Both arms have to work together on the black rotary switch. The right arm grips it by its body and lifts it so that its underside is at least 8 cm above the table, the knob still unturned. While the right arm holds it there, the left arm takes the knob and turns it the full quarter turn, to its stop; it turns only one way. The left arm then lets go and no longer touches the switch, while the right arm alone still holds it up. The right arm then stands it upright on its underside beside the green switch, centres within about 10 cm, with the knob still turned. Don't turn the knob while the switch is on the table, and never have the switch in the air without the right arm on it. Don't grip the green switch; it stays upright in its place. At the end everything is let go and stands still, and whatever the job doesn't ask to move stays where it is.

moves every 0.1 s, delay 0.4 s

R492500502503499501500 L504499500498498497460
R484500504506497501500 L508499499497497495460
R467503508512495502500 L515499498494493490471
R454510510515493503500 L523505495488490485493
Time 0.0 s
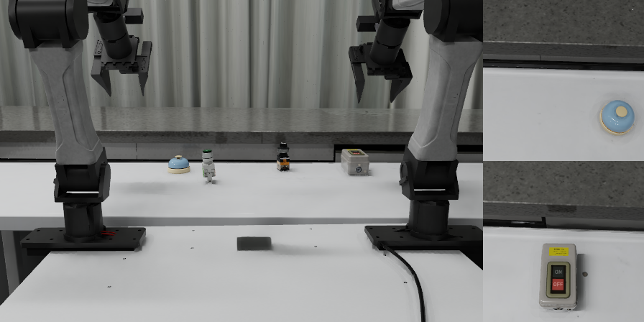C513 R577527517500575566600495506074 L428524523497573568600501503075

R443522513518493504500 L530511492482487480510
R439527519522493504500 L534515490479485477500
R439535523525495505500 L536516486477483475500
R442538525528496506500 L538515484476482474500
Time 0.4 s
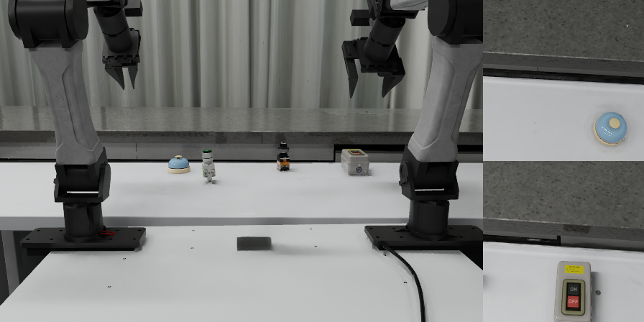C513 R571525519495568573599495512074 L431519524498571570600497506028

R450545526527498507500 L539513484475482472500
R457554526524499506500 L540513485475482472500
R469553521520500506500 L541513484475482472500
R478546516518501506500 L542512484475483472500
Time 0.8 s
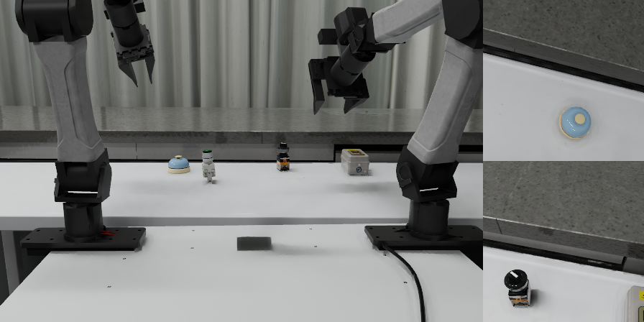C513 R550536521482553583597494525074 L440518524505578563596478519031

R486527513516501506500 L539510485476484474500
R490518509514501505500 L535509487478485476500
R495510505511501503500 L529509489480488481500
R499511500507501501500 L524509489482490485500
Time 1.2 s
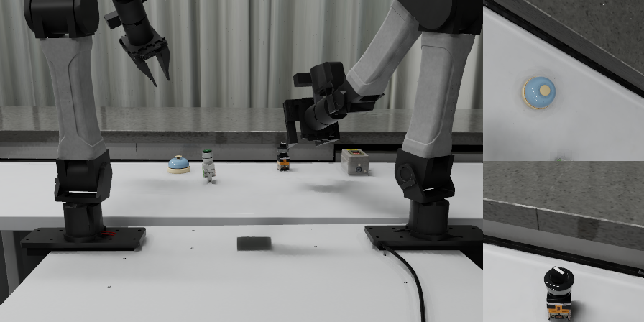C513 R535561526475538589595493529074 L452519522519584551581458540031

R503513496 L518510491485493489500
R504515493 L513510492487495492500
R505518492497501496500 L509511493489497494500
R506522490495501495500 L507512493490498496500
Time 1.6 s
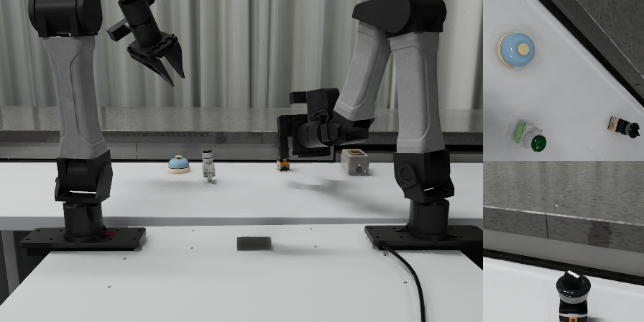C513 R532564530473525593596495529074 L459519520528585545568449553031

R507524490495501495500 L506512493491499498500
R506524490495501495500 L505513494491499498500
R505522491495501495500 L504513494491499499500
R503514494496501497500 L503512494492499499500
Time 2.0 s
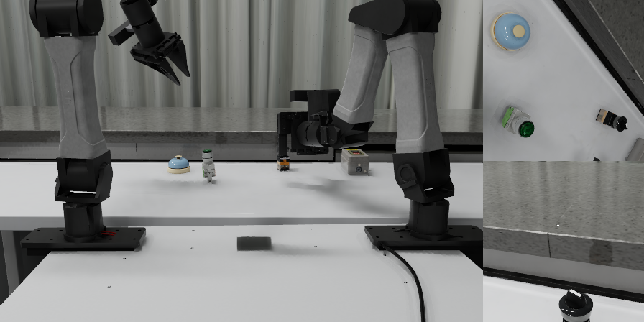C513 R531562531473519594596496529074 L462518520533584542562447558031

R502505498 L502509495494500500500
R502503499 L501504496497500500500
R501503499 L500502498
R501503499
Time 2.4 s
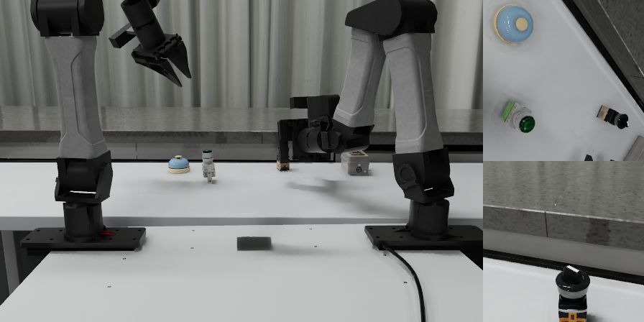C513 R532566529474524594596494528074 L463519519533586539560449561031

R501503499
R501503499
R501503499
R501503499
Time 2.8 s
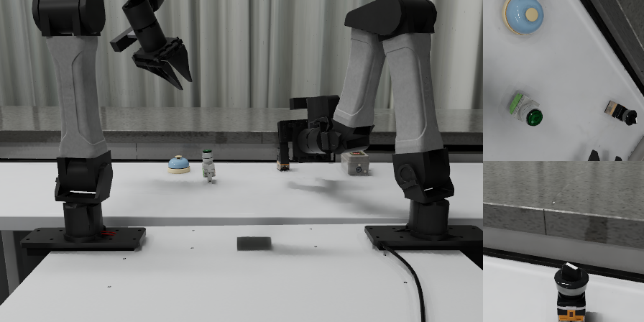C513 R532566529475524594596494528074 L464521518534587536560451563031

R501503499
R500502500
hold
hold
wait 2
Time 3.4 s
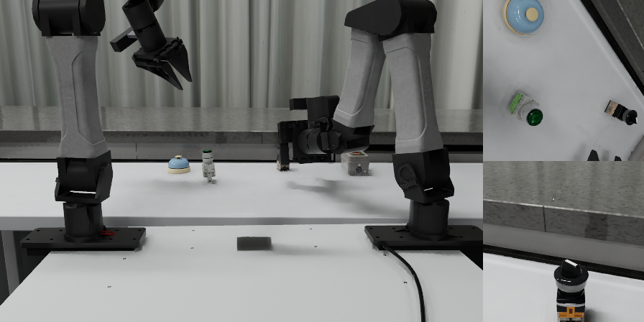C513 R533567529475525594596493528074 L464521518534587536560451563031

R499500506
R498502511
R495505523501501500500
R490504535
R489501544504502502500
R489499546505502503500
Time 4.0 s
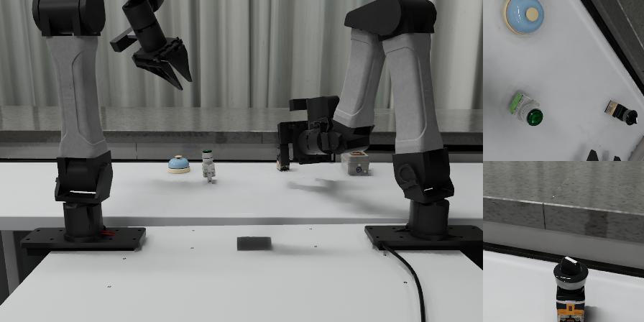C513 R533568528475526593596493528074 L464521518534587536560451563031

R489499540504501502500
R490498536504500502500
R492496529504500502500
R494497524503500502500
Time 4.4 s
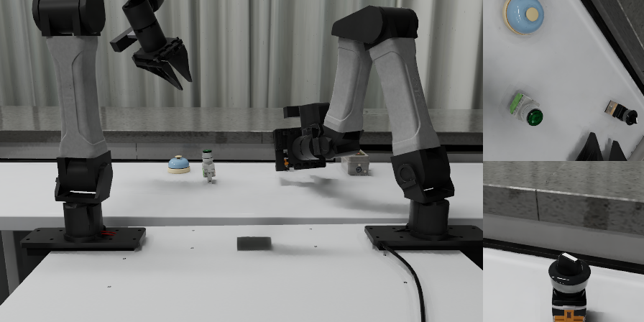C513 R530574538478528593597493525074 L464521518534587536560451563031

R496497517502499501489
R497496514502499501489
R497495512
R497495510
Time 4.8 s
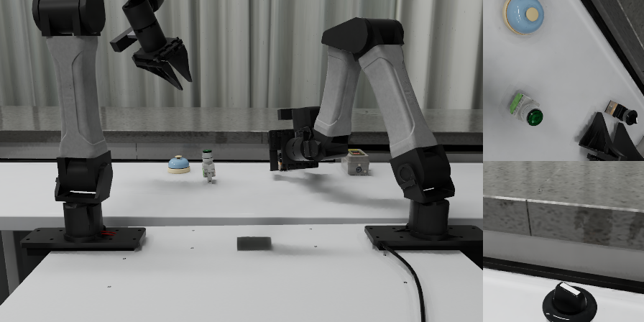C513 R528575546479526594597493523074 L464521518534587536560451563031

R497495508
R497494508
R497494508
R497494508
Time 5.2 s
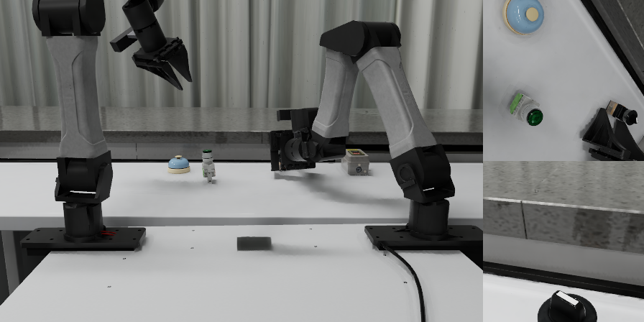C513 R528576548480526595597493522063 L464521518534587536560451563031

R497495506
R497497503
R497499501
hold
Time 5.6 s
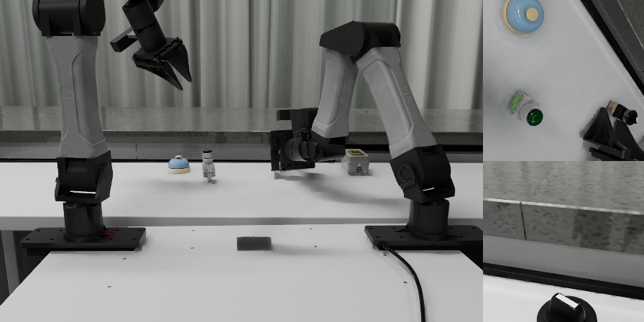C513 R528575549480525595597494522063 L464521518534587536560451563031

hold
hold
hold
R500500500500500500460 L501500500500500499500
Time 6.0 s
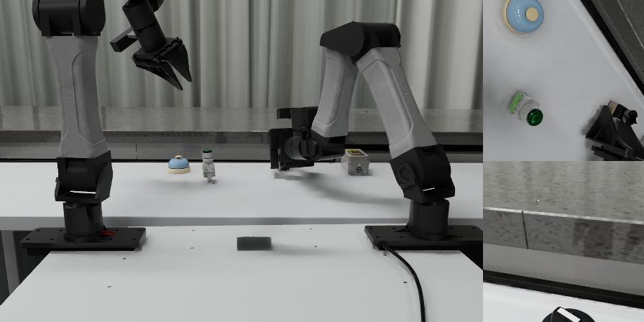C513 R528575550479524595597494523063 L464521518534587536560451563031

R500500500500500500460 L503500500499499498500
R500500500500500500460 L505499500499498497500
R500500500500500500472 L507498500498497496500
R500500500500501500475 L509498499497496494500
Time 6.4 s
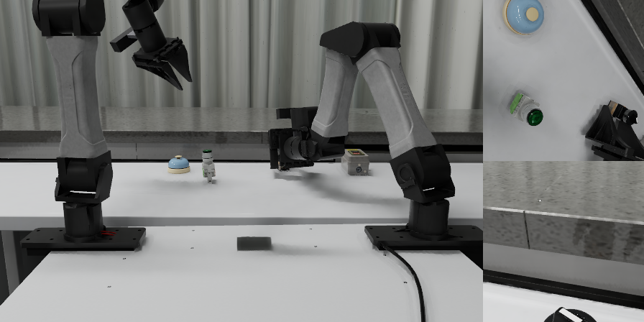C513 R528575550478524595597494524056 L464521518534587536560451563031

R501500500500501500475 L512497499496496493500
R501500500500501500475 L514497499495496492500
L515496498495495491500
R501499500 L515495498495495490500
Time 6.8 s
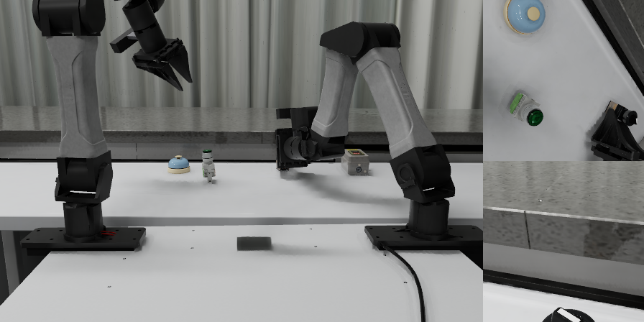C513 R527575550478524595597494524026 L464521518534587535559451564031

R500498500 L515494498496495490500
R499491500 L515494498496495490500
R499484499501500500490 L515494498496495491500
R495469495502500497490 L515493498496495491500
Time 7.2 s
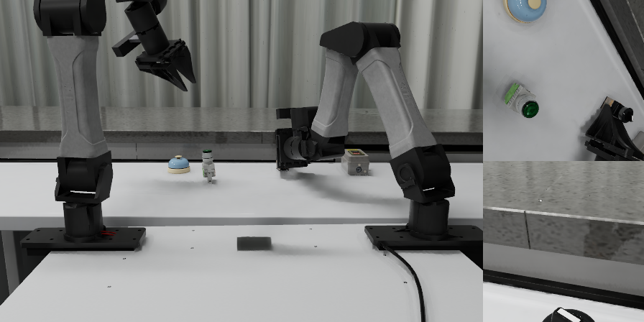C513 R527575550478524594597494524026 L467522517537587533554451568031

R491453491504500495490 L515493498496495490500
R481438483509500490490 L514494498496495490500
R470428476515499486490 L514494498495494490500
R463435469518499481490 L515492498496494490500
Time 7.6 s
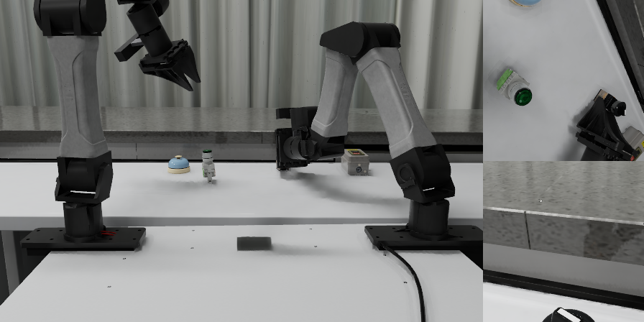C513 R527575550478525594597493524026 L470522517541585532548450572031

R465446467518501478490 L515491498496495490500
R470457467519503477490 L515491497496495490500
R472458469521504477490 L514491497496495491500
R476458474521505481490 L513491497497495491500
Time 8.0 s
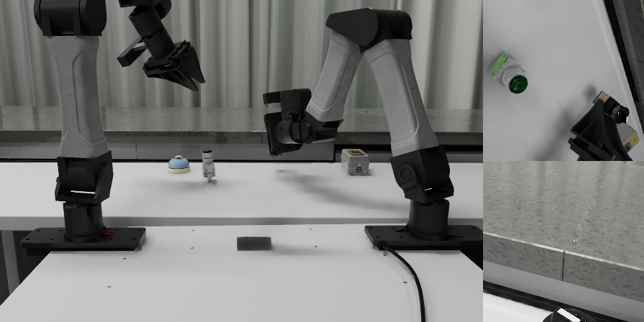C513 R520562545477521595594481527026 L473522517545584530541451577031

R478459479521505485490 L512491497497495492500
R485468486518506489490 L510491497498496492500
R491478489515506491490 L509489497499497493500
R497482492511505495490 L507489497500498494500
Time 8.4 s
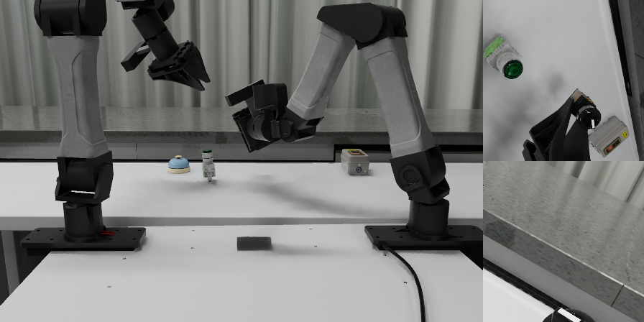C513 R506555533475515596584453529026 L476522517549582529534451580031

R499481495509504499490 L506488497500498495500
R500480497508504503490 L505489496501499496500
R500481498507503505490 L505489496501499496500
R499484498505502505490 L504489496501500496500
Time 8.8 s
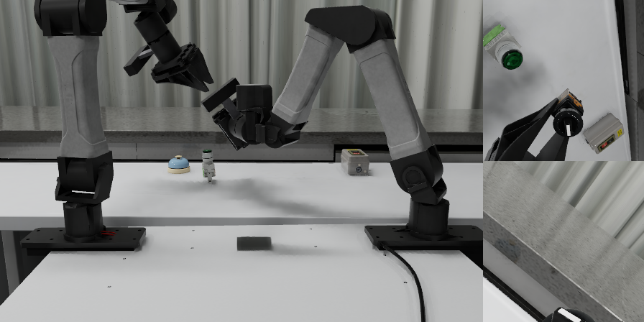C513 R499551528476505597574437522026 L478522517551581528529453583031

R499485498504502505490 L504490496501500497500
R499485498504502505490 L503490496
R499485498504502505490 L502491496
R498486498504501505490 L501492497
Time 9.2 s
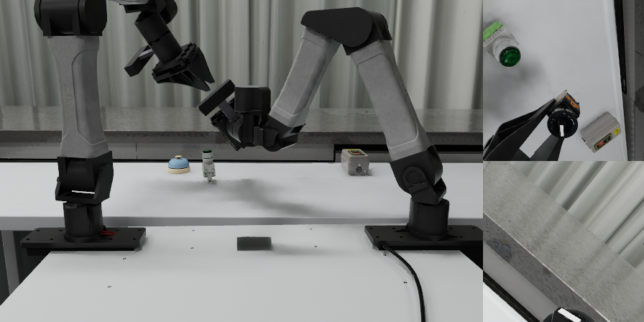C513 R499549527478503597572433518026 L479522517552581528528453584031

R499490499503501504490 L500495499
R500493500502500503490 L500498500
R500496500
hold
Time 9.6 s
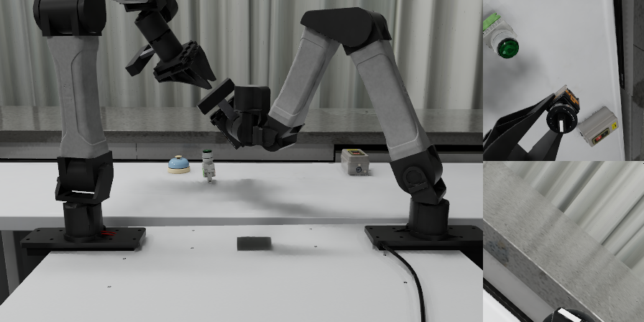C513 R498548527479501598573434516026 L480520516554580528527452584031

hold
hold
hold
L503507504
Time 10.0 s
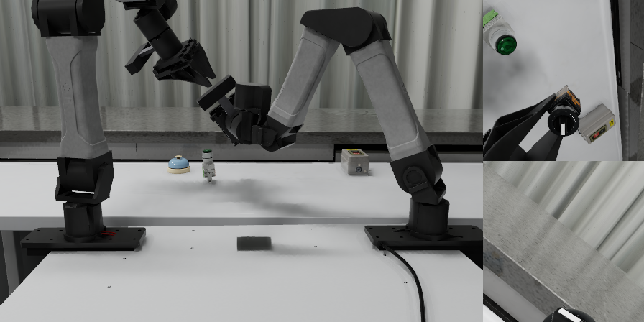C513 R498546527479498598575436514026 L480520516554579529527451583031

L506515508
L513529515
L518544522
L519549523498498501500
L516547525498497501500
L511536522500496501500
L507527520501496502500
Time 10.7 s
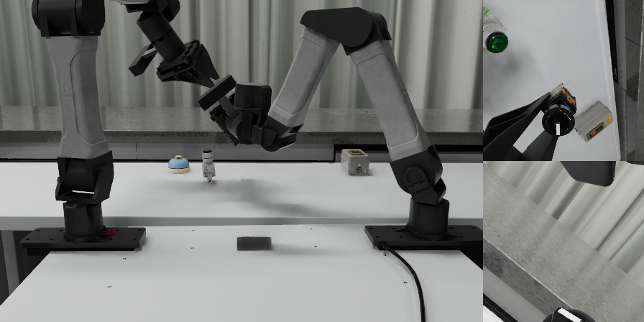C513 R498546527479498598575436514026 L483521517555578530527449582031

L504523516501497502500
L502522513500497503500
L499522509499497504500
L497521507498497504500
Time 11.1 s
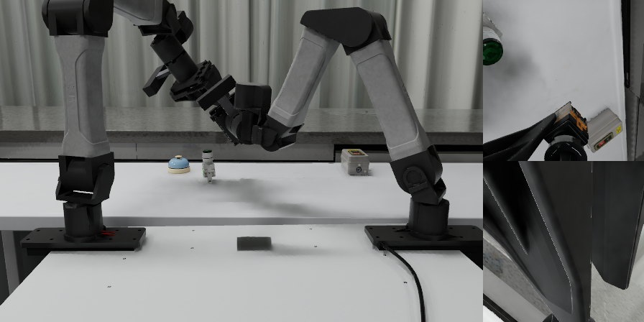C513 R498546527479498598575436514026 L489532521557578527527451583031

L496521505497498504500
L496521505497498504500
L496521504497498504500
L496520504497498504500
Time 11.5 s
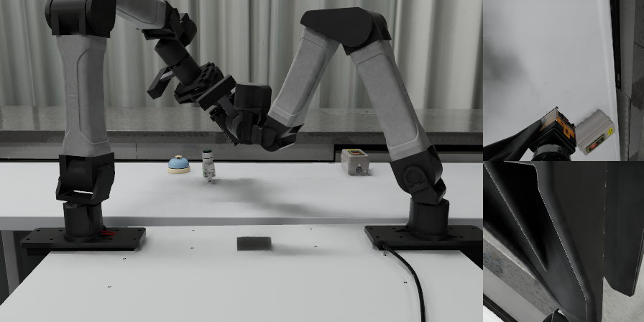C513 R498546527479498598575436514026 L491532523557576530526448582031

L496518503497498504500
L497511502498498503500
L498504501
hold
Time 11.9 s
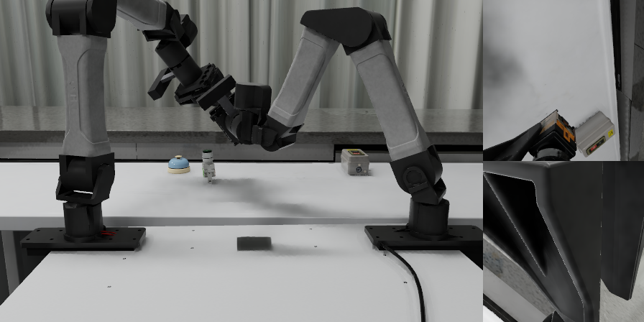C513 R498546527479498598575436514026 L490534524557577530526449582031

hold
hold
L500499500501501499470
L500499500501501500470
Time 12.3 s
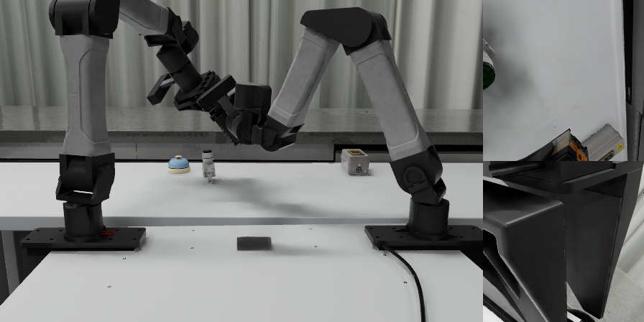C513 R498546527479498598575436514026 L490538524554579529526452584031

L500499499501501500482
L500498500501502500495
L500498499501502500495
L500498499501502500495
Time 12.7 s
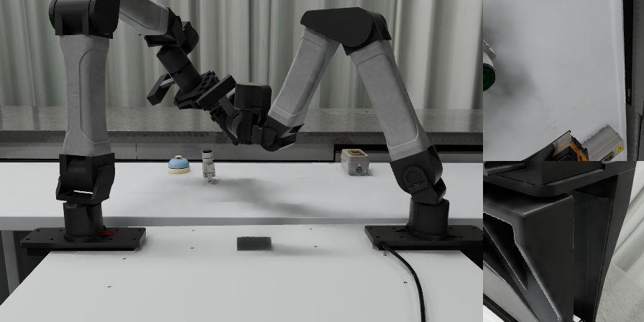C513 R498546527480498598575435514026 L489538524553579529526452584012

L500498500504507502495
L500498500507511505495
L500498499515524510495
L501498499521534516495
L500498500528545521495
L500497500533552524495
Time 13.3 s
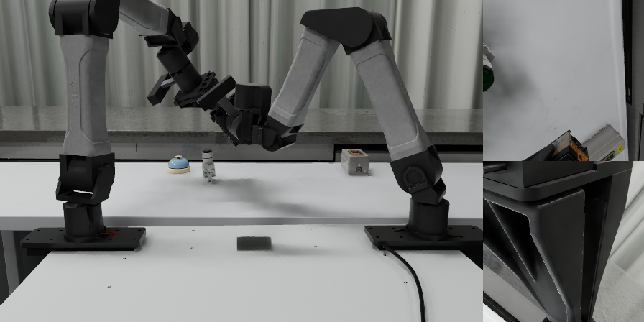C513 R499546527480498598575435514026 L489538524553579529528450582006

L500498500537557527495
L500498501539560528495
L501498501536557526495
L501499501533553524495
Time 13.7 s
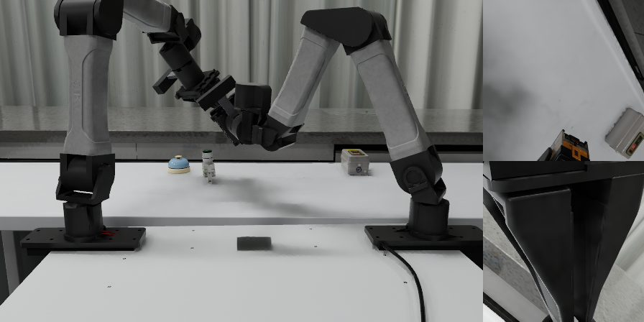C513 R498546527480498598575435514026 L489538525551581528558443558006

L501498501529546521495
L502498501525541518495
L502498501520533515495
L502498501516527512495
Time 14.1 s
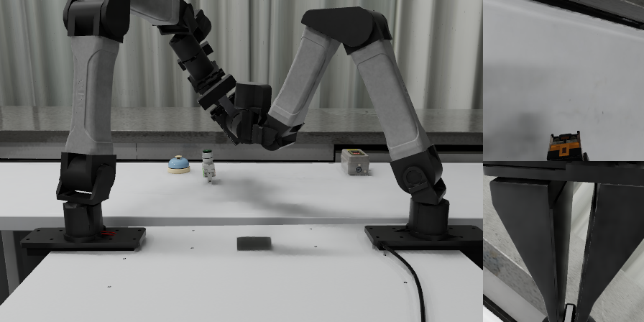C513 R499546527480498598575436514026 L488537527546584530589455490006

L502497501510518508495
L500500500500500500494
L500500500500500500494
hold
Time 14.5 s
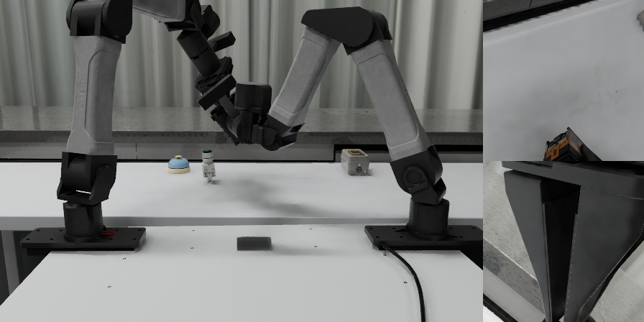C513 R499546527480498598575435514026 L489537528544584533585473455006

hold
L500499499501502501494
L499498498503504502494
L499497498502504502535
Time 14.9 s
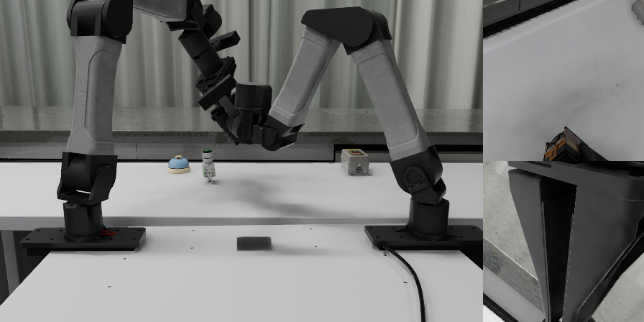C513 R499546527480498598575435514026 L489537528544584533583477449007

L498497498502504502535
L498495497502503501530
L498494496501502501509
R503501501 L496490494
R503501501 L494487492
R503501501 L488478488
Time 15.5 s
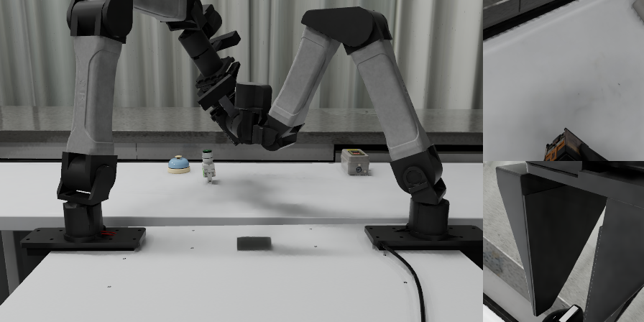C513 R498546527479498598575435515026 L489537528543584533582479447038

R503501501 L483469484
R503501501 L477455479
R503501501 L473445477502501498500
R503502499498502502490 L473445475502502498500
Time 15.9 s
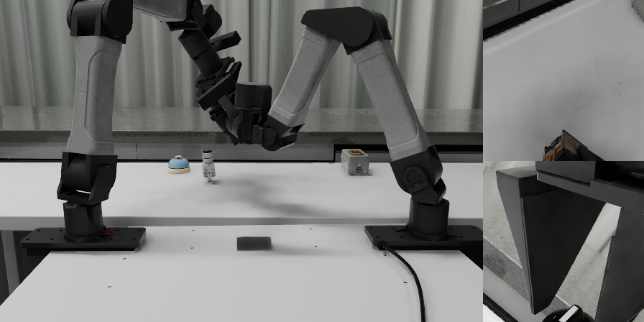C513 R498546526478498598575436515026 L488537528543584533582479447041

R502503498497502504490 L475451473500503498500
R502505494493503509490 L480463473498503499500
R502507491490504513490 L483471474497503500500
R503510487486504518490 L487479476497503500500
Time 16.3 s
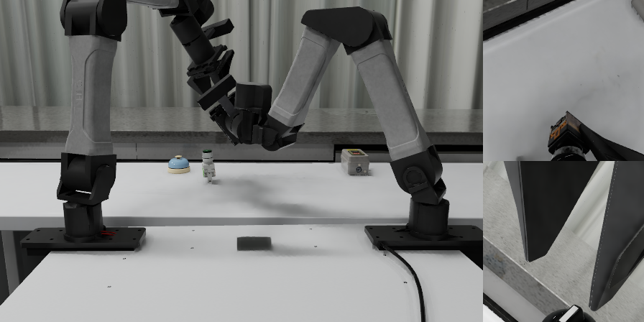C513 R498546526478498598575436515026 L483528525542584534583480447041

R504512484483505521490 L490480479498503499500
R506516483481506523490 L493483482499503499500
R507524481480506523490 L495484485
R508538480478506522490 L497485487
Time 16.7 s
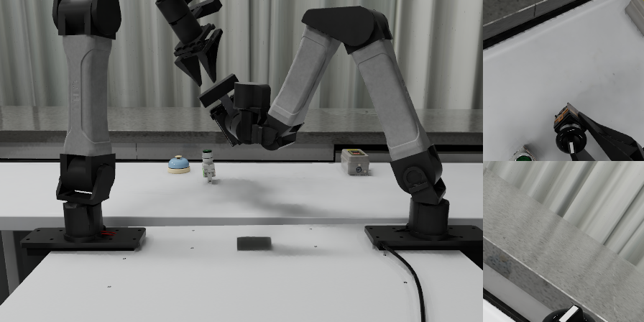C513 R497547525479500598581444517026 L477518522542584535582481447041

R508549480478506522490 L498485489501502498500
R508556483482505516490 L498485490501502497500
R508558487487504511490 L498486491501501497500
R507554492491504505490 L499491494
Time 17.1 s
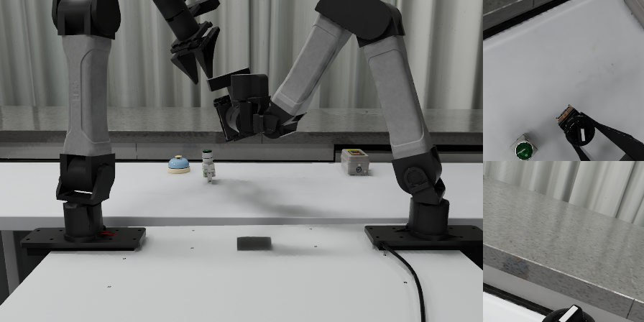C513 R495548521480509598593470521026 L476517520541585533582481446041

R506552495494503501490 L500497497
R505539496497502500490 L501502500
R504527498 L500504501
R504520498 L500504502
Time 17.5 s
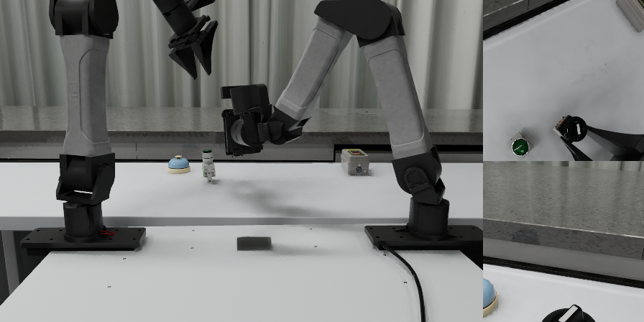C513 R496560517481520596597491521026 L475513517544584533581480445041

R504518498 L500504502
R505519497 L500504502
R506520497 L500504502
R506519497 L500504502
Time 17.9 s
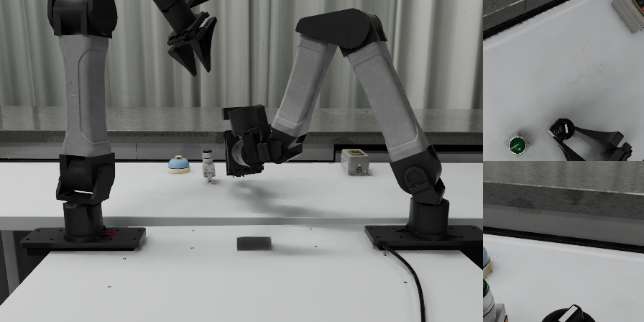C513 R497570516481523596597492521026 L475512517544583533581479445041

R506517497498502498490 L500504502
R506515497498502498490 L500503502
R506514497498502498490 L501503501
R506515497498502498490 L501503501
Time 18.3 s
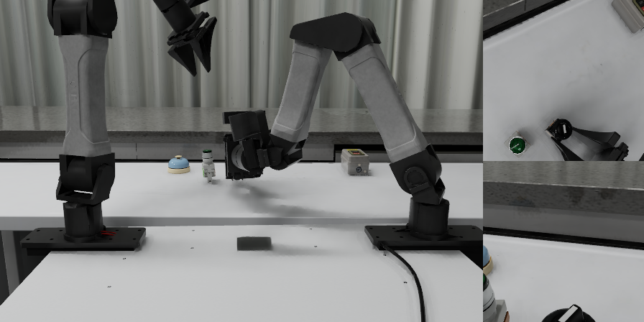C513 R496572516481522596598493521026 L475512517544583533581479445041

R506515497498502498490 L501503501
R506515497498502497490 L501503501
R506512497499501497490 L501503501
R505507498499501498533 L501503501
